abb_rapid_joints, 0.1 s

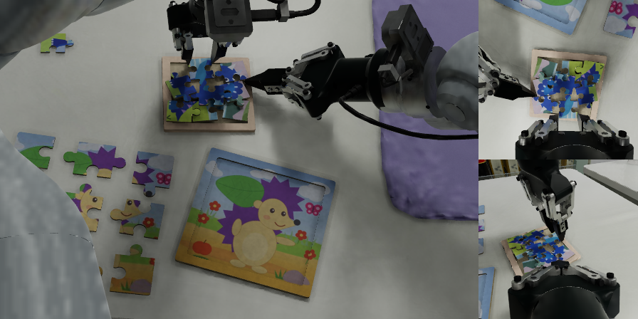R joints -2 59 -51 71 53 -17 -21, 627 48 13, 39 73 -57, 88 -48 0, 0. L joints -36 -76 102 -59 13 -33 42, 657 107 17, 21 2 -98, -10 99 0, 28. Camera 6 195 851, 52 -13 -85, -7 -99 11
T_ROB_R: MoveAbsJ [-2.5,59.5,-50.6,71.2,52.8,-17.3,-20.5], vmax, fine, tool0;
T_ROB_R: g_MoveTo 0.0;
T_ROB_L: MoveAbsJ [-36.2,-76.4,101.7,-58.7,12.5,-32.9,42.3], vmax, fine, tool0;
T_ROB_L: g_MoveTo 28.0;

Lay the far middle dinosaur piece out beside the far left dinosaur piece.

T_ROB_R: MoveAbsJ [-2.5,59.4,-50.7,71.2,52.8,-17.7,-20.5], vmax, fine, tool0;
T_ROB_L: MoveAbsJ [-37.0,-76.1,101.2,-59.1,12.1,-33.5,43.1], vmax, fine, tool0;
T_ROB_L: g_MoveTo 21.2;
